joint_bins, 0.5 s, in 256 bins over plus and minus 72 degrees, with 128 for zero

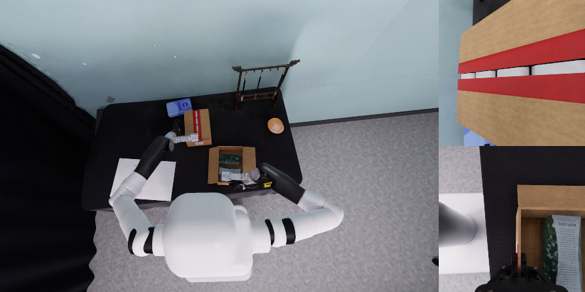R joints 16 60 -50 -123 13 38 42, 249 -103 50, 4 54 -84, 100 -8 0, 4. L joints -42 36 56 -75 21 24 -29, 609 183 56, 71 -20 -68, -70 -6 -71, 70. Camera 31 -42 1264, 34 -1 -94, -6 -100 -1

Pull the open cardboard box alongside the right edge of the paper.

133 117 122 126 123 137 129 0 125 127 131 129 131 129 125 255
